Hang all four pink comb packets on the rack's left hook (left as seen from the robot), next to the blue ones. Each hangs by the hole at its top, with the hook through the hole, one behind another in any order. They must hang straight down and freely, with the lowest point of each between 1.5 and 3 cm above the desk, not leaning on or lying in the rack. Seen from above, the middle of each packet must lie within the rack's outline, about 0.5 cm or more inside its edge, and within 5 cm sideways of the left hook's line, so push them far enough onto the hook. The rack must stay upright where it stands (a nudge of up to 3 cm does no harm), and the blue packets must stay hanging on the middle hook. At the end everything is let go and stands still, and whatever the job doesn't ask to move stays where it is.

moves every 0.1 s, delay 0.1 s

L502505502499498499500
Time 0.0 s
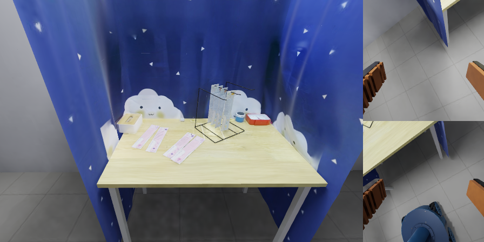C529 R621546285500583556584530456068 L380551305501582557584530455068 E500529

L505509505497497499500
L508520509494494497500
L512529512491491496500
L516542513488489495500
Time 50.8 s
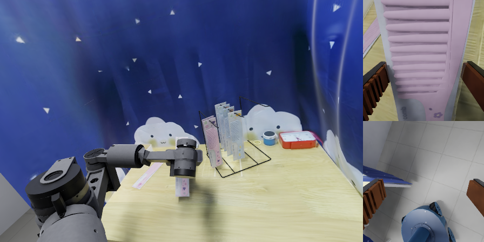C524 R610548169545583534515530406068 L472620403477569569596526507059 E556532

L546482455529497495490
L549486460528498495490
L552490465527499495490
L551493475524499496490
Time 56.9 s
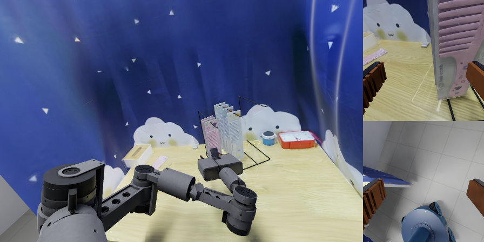C524 R610548168545583534515530406068 L501614402478524595597514519067 E556532

L441509512469505509500
L439509518469505507500
L439510524471505505500
L440510528472506503500
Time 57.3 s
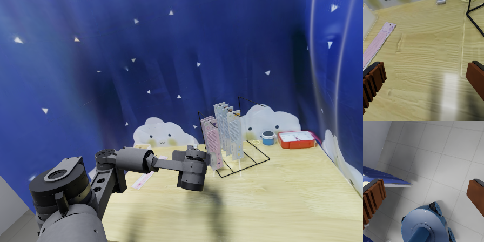C524 R610548169545583534515530406068 L474619407480566572594533496067 E556532

L443510529475506501500
L447510528478504499500
L449511526480505498500
L451512524481506497500
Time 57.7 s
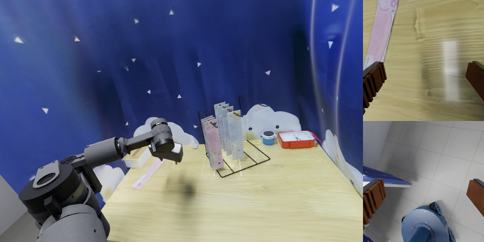C524 R610548169545583534515530406068 L451624418485588545592529474067 E556532

L451513523481506496500
L451515521481506495500
L453516518482506495500
L455517515482506496500
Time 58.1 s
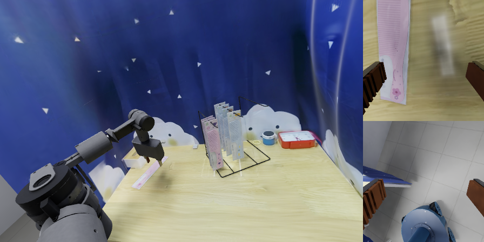C524 R610548169545583534515530406068 L429630427494598520589514458067 E556532

L466516510486505497500
L476515507490503497500
L487512504494502499500
L495508501497501500500
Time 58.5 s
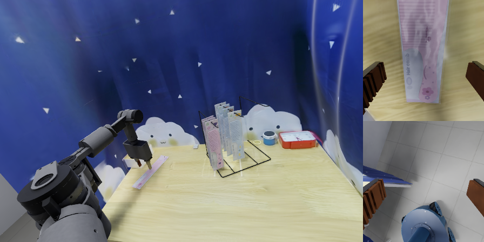C524 R610548169545583534515530406068 L415636431500600502587501450067 E556532

L499504500
hold
hold
hold
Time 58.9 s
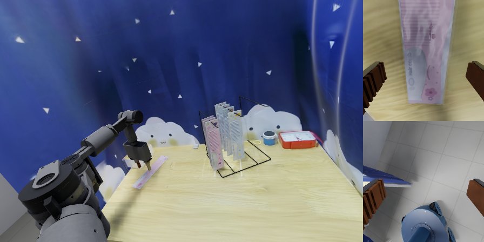C524 R610548168545583534515530406068 L415638431500600500586500449067 E556532

L501505500
L501509500
L501516500500501500500
L501521500
L500519500
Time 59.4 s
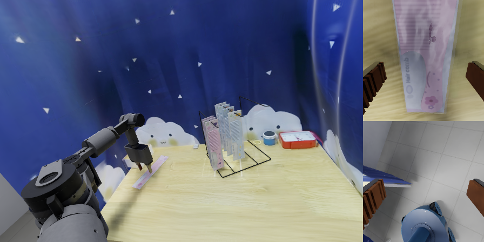C524 R610548168545583534515530406068 L415643431500600500586500449067 E556532

L500516500
L500511500
L500508500
L500504500500501500481
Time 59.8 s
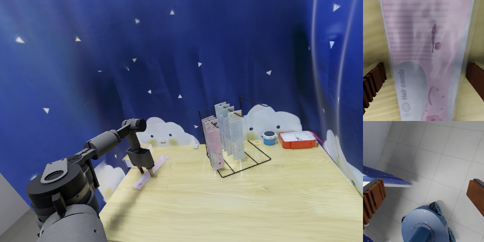C524 R610548168545583534515530406068 L415649431500600500586500449067 E556532

L501501500500501500481
L500500500500500500490
L500500500500500500490
L500500500500500500490
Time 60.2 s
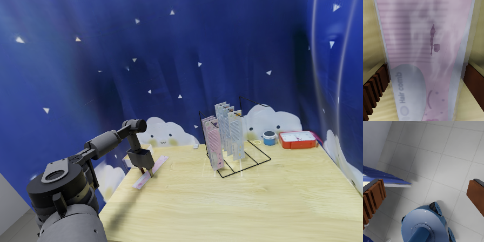C524 R610548168545583534515530406068 L415649431500600500585500448059 E556532

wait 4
L501498500
L501495500
L506489498502499501490
L511484496504498501490
L523480491509495502490
L534479487512493504490
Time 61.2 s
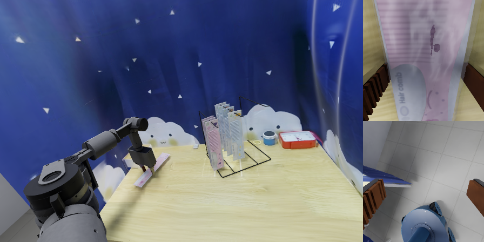C524 R610548169545583534515530406068 L420644429498600504587504450059 E556532

L538481485514493504490
L540483484516492504490
L539484482517491504490
L537486482517490503490
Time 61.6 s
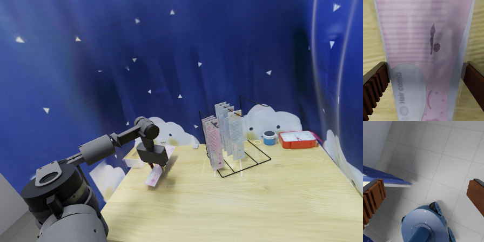C524 R610548169545583534515530406068 L434637424491597522591517463059 E556532

L536487482518491502490
L536488481519491502490
L535488479519491501490
L535489477520491500490
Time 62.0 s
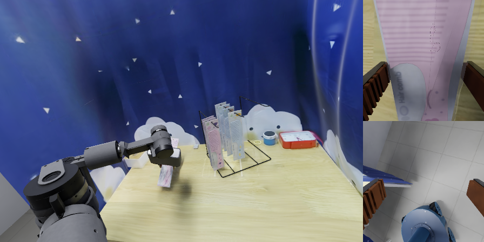C524 R610548169545583534515530406068 L451631415481586548595528489059 E556532

L537489474523491499490
L539489470525491498490
L544489465526493497490
L547490462527494496490
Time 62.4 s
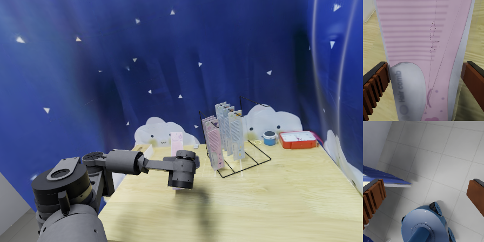C524 R610548168545583534515530406068 L466625405472564571596525515059 E556532

L551493461526496496490
L553494460525498497490
L555496463524500497490
L555497466523502497490
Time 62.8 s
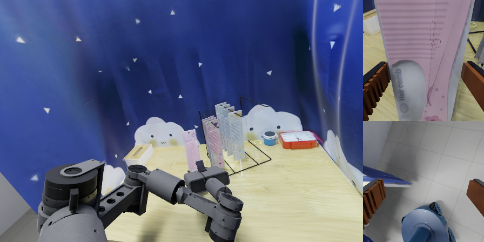C524 R610548168545583534515530406068 L488622390469533589595513528059 E556532

L552498475520503498490
L549498485517503499490
L539498500513502499490
L529498511509501499490
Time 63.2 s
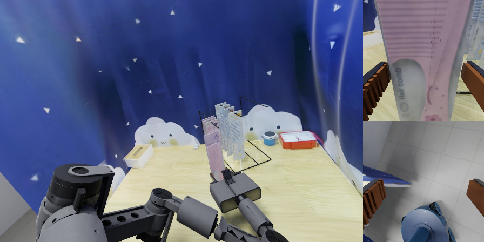C524 R610548168545583534515530406068 L509621383472507596596503528059 E556532

L516498517506501500490
L508499519503501500490
L503499516
L501499512
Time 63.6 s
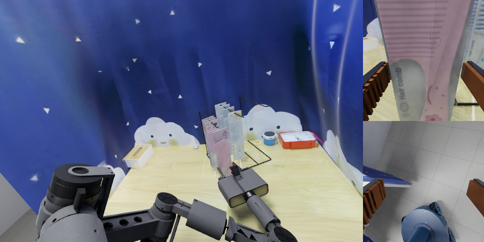C524 R610548168545583534515530406068 L515620389474500597597501526059 E556532

L500500508
L500500505
L500500502
L500500501
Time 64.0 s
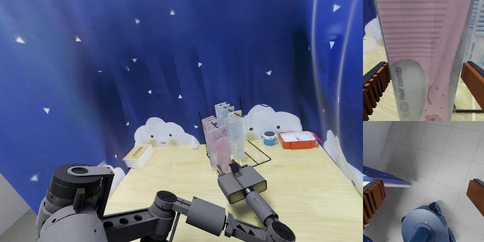C524 R610548168545583534515530406068 L515620392474500597597501526059 E556532

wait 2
L499501501
L499502501
L499501503
L500500506
L500500506
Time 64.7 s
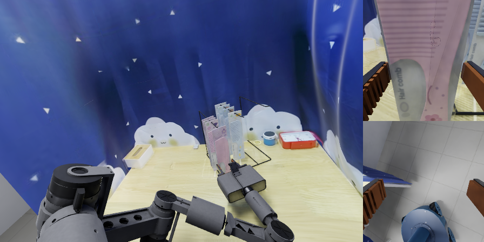C524 R610548168545583534515530406068 L515620393474500597597501526059 E556532

L500500503
hold
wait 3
L500500503
L500500506
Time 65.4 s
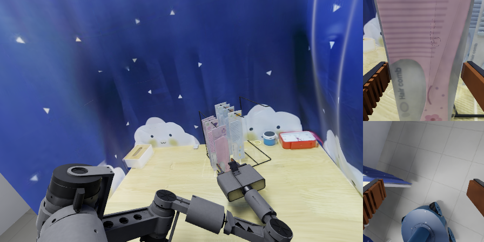C524 R610548168545583534515530406068 L515620394474500597597501526059 E556532

L500500505
L500500504
L500500504
L499501504
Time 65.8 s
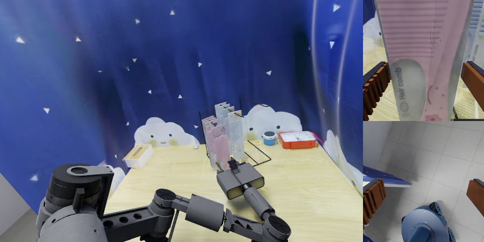C524 R610548168545583534515530406068 L515620397474500597597501526059 E556532

L498501504
L498501505
L499501503
hold
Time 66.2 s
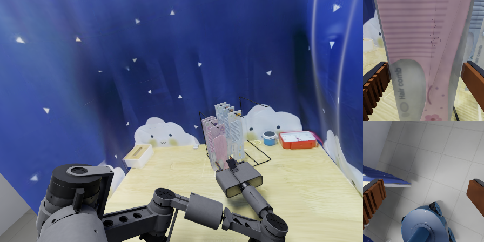C524 R610548168545583534515530406068 L514621398474500596596501526059 E556532

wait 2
L499502504
L498503508
L497502510
L497501510
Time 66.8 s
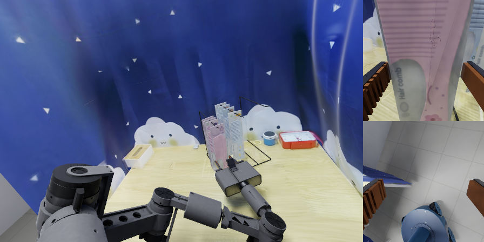C524 R610548168545583534515530406068 L514621401474500597597501526059 E556532

L496501512
L496500513
L497500513
L497500512
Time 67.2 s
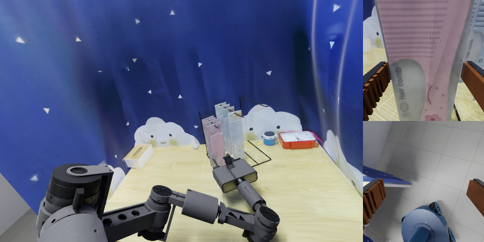C524 R610548168545583534515530406068 L512622406474500597597501526059 E556532

L498500509
L498500507
L499500504500500500514
L500500501500499500510
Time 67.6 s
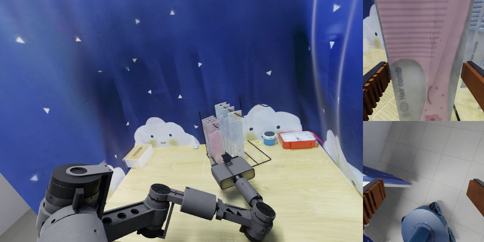C524 R610548168545583534515530406068 L511622409474500597597501526059 E556532

hold
hold
hold
hold
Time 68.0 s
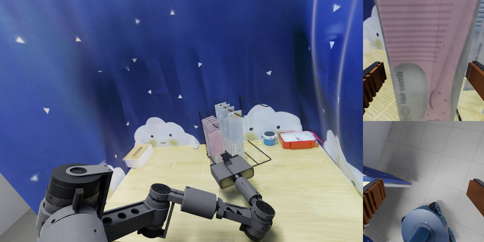C524 R610548168545583534515530406068 L511621410472499596596501528067 E556532

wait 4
L500500498
L500500496
L502500491
L504500486
L506501477
L508500469
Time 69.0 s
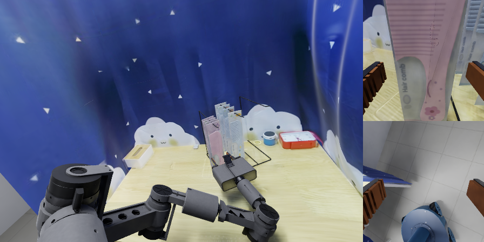C524 R610548168545583534515530406068 L512621405473500596596500527067 E556532

L508500471
L506501477
L504501485
L502500492
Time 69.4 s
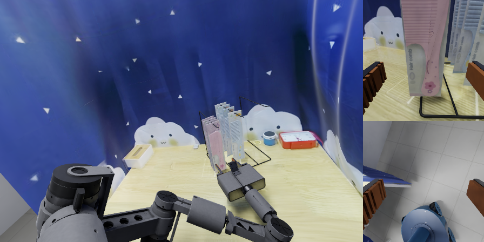C524 R610548168545583534515530406068 L515621395473500596596500527067 E556532

L501500497
hold
hold
hold
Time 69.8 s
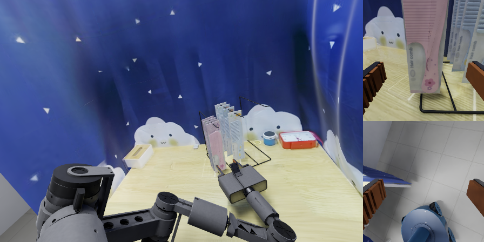C524 R610548168545583534515530406068 L516621393473500596596500527067 E556532

hold
hold
hold
hold
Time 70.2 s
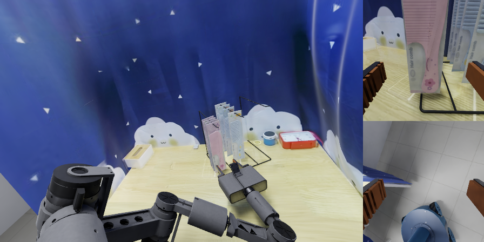C524 R610548168545583534515530406068 L516621393473500596596500527067 E556532

hold
hold
hold
hold
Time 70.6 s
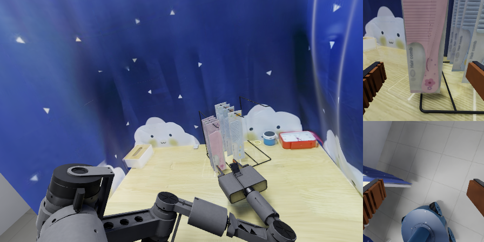C524 R610548168545583534515530406068 L516621393473500596596500527067 E556532

hold
hold
hold
hold
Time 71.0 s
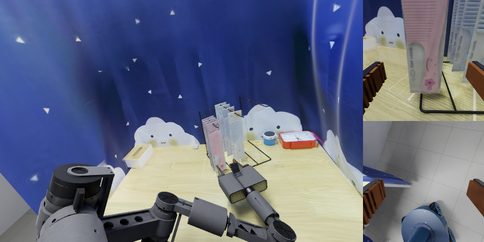C524 R610548168545583534515530406068 L516621393473500596596500527067 E556532

done
